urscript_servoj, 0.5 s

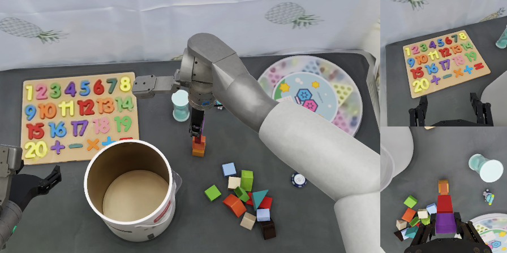R joints 88 -3 -113 -37 38 50 66, 538 -15 170, -1 3 -100, 96 -26 -2, 29. L joints 9 26 -18 -115 -10 56 -32, 463 329 195, 77 -21 -61, -26 -96 0, 72. Camera 135 41 1149, 38 -4 -92, -10 -100 0
servoj([1.5423, -0.0446, -1.9666, -0.6467, 0.6644, 0.8682, 1.1462]) # right
rq_move(152) # right
servoj([0.1556, 0.4544, -0.3186, -2.0107, -0.1763, 0.9811, -0.5672]) # left
rq_move(0) # left

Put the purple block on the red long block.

servoj([1.5358, -0.0498, -1.9667, -0.6391, 0.6637, 0.8664, 1.1429]) # right
rq_move(105) # right
